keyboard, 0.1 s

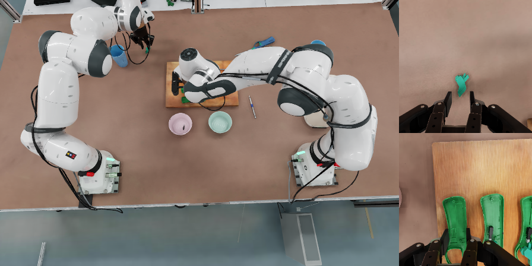R -46 1060 568, 1 100 0, -2 0 100, 32. L -328 1055 903, 0 100 0, 99 0 -16, 34. Camera 1098, -1 94 33, 100 1 0

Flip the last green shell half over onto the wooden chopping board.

R> x32 L> d1
